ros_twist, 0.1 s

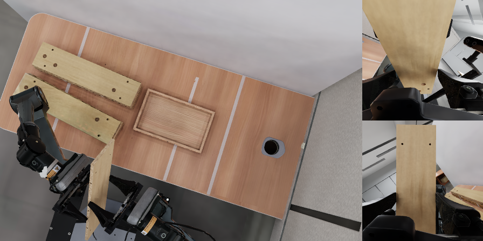R 28 -19 397, 29 95 12, 79 -16 -60, 91. L -18 6 328, -36 -91 -22, -79 17 59, 99. Camera 137 -197 1521, 12 4 -99, 33 -94 0

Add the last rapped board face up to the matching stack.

right_twist: {linear: {x: 0.001, y: -0.001, z: -0.003}, angular: {x: -0.02, y: -0.03, z: -0.04}}
right_gripper: {position: 0.051}
left_twist: {linear: {x: 0.000, y: 0.000, z: 0.000}, angular: {x: 0.00, y: 0.00, z: 0.00}}
left_gripper: {position: 0.058}
